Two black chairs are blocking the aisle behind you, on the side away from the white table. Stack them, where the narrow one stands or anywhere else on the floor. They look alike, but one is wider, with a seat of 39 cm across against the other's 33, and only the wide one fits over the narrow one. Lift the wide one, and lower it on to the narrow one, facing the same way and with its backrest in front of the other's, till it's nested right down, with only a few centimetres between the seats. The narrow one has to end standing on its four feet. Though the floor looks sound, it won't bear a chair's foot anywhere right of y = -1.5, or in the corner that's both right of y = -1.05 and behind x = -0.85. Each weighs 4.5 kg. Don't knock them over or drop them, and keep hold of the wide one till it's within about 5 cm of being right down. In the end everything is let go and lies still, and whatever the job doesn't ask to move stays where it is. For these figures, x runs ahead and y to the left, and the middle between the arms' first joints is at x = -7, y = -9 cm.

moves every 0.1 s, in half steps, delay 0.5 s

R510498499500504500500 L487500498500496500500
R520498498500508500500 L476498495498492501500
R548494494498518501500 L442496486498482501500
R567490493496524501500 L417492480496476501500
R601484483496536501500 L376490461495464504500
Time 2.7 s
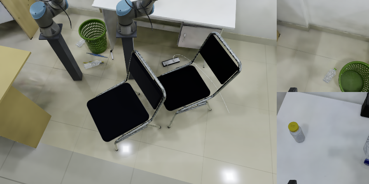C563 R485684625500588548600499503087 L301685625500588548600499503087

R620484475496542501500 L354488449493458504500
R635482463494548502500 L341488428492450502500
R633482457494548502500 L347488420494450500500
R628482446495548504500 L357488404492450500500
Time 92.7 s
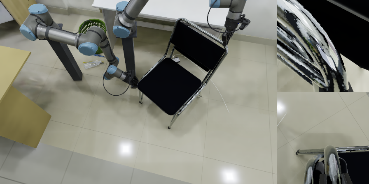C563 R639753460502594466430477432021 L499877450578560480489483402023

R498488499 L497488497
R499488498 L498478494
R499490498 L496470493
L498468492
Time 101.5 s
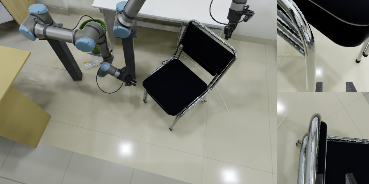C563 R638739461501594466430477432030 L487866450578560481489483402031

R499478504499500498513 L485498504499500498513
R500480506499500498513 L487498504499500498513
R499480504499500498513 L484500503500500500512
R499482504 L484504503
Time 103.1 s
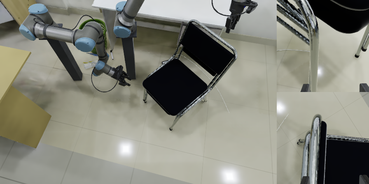C563 R638728465502594466430477432060 L477865453578559481489482402061

R500490500 L494500502
R501490502 L494500502
R499492502 L494500502
R499490502 L494500502
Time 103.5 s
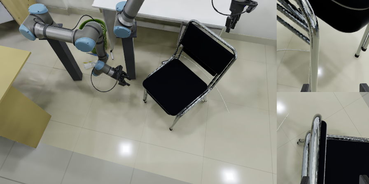C563 R638728465502594466430477432060 L476865453578559481489482402061

R498488501 L494500502
R498490501 L494500502
R500492500
R500494500
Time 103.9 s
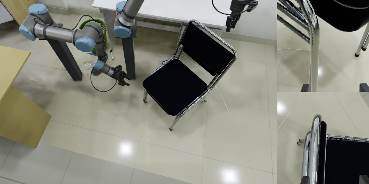C563 R638727466502594466430477432060 L475865453578559481489482402061

R500494500
hold
hold
hold
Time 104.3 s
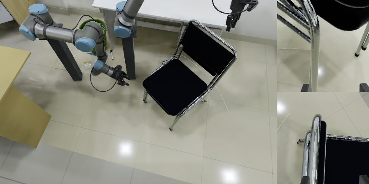C563 R638726466502594466430477432060 L474865454578559481489482402061

hold
hold
hold
hold
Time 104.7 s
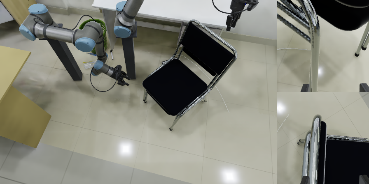C563 R638725466502594466430477432060 L474865454578559481489483402061

hold
hold
hold
hold
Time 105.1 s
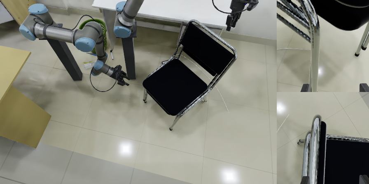C563 R638725466502594466430477432060 L474865454578559481489483402061

hold
hold
hold
hold
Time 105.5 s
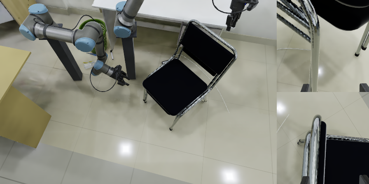C563 R638725466502594466430477432060 L474865454578559481489483402061

done
